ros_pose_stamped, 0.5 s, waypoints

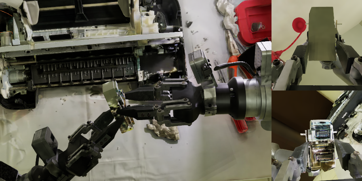R 356 4 270, -4 99 -12, 63 -7 -77, 45. L 336 17 257, 64 -68 36, -56 -10 82, 42. Camera 298 0 869, 13 -2 -99, 0 -100 2
right_pose: {position: {x: 0.3559, y: 0.0042, z: 0.2703}, orientation: {x: -0.701, y: -0.264, z: -0.206, w: 0.630}}
right_gripper: {position: 0.0453}
left_pose: {position: {x: 0.3360, y: 0.0168, z: 0.2566}, orientation: {x: 0.563, y: 0.072, z: 0.481, w: 0.668}}
left_gripper: {position: 0.0423}

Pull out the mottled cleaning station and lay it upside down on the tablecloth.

right_pose: {position: {x: 0.3541, y: 0.0056, z: 0.2711}, orientation: {x: -0.701, y: -0.265, z: -0.205, w: 0.630}}
right_gripper: {position: 0.0666}
left_pose: {position: {x: 0.3350, y: 0.0167, z: 0.2542}, orientation: {x: 0.563, y: 0.072, z: 0.481, w: 0.668}}
left_gripper: {position: 0.0000}
